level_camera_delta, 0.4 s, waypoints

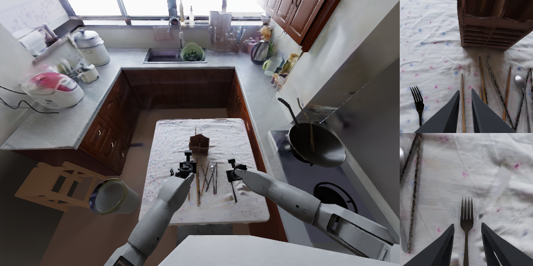R 222 914 272, -3 98 17, 99 0 15, 40. L -61 845 333, 3 81 58, 100 -2 -2, 18. Base. Head 0 55. Camera 963, 1 82 57, 100 -1 0

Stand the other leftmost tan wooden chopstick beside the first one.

R501500500499501499499 L497523465470495500502 B500500500
